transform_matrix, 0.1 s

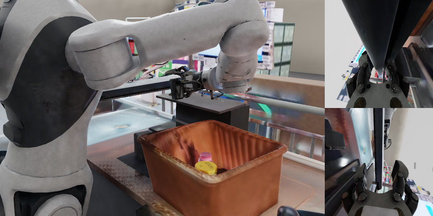R 389 -46 296, -23 95 -19, 0 20 98, 75. L 352 135 272, 3 -99 12, 3 -12 -99, 25. Camera -317 -750 483, 66 70 -27, 72 -69 -1
right matrix: -0.973 -0.001 -0.231 0.389 -0.227 0.196 0.954 -0.046 0.044 0.981 -0.191 0.296; gripper: 0.075
left matrix: -0.999 0.025 0.033 0.352 -0.036 -0.124 -0.992 0.135 -0.021 -0.992 0.124 0.272; gripper: 0.025

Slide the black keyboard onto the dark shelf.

right matrix: -0.973 -0.001 -0.232 0.389 -0.228 0.195 0.954 -0.047 0.044 0.981 -0.190 0.296
left matrix: -0.998 -0.016 0.057 0.355 -0.054 -0.152 -0.987 0.126 0.024 -0.988 0.151 0.277; gripper: 0.000
